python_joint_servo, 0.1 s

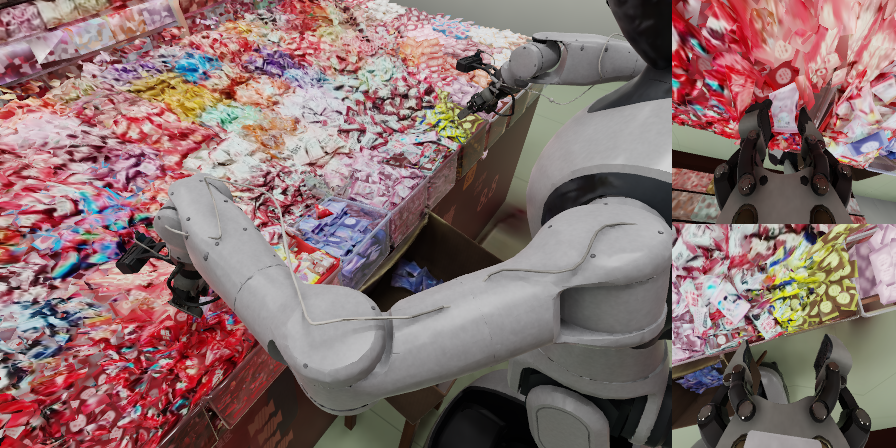R joints 32 6 -29 -117 -3 38 50, 419 -467 264, 56 -15 -82, -26 -96 0, 90. L joints 11 -38 -19 -67 9 32 -73, 547 419 221, 23 8 -97, 33 -94 0, 33. Camera 41 650 882, 44 -58 -69, -79 -61 0
right.servo_j([0.562, 0.112, -0.506, -2.048, -0.050, 0.660, 0.866])
right.gripper.move(0.090)
left.servo_j([0.186, -0.670, -0.334, -1.171, 0.160, 0.557, -1.275])
left.gripper.move(0.033)

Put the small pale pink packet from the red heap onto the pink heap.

left.servo_j([0.118, -0.647, -0.296, -1.196, 0.143, 0.568, -1.306])
left.gripper.move(0.001)
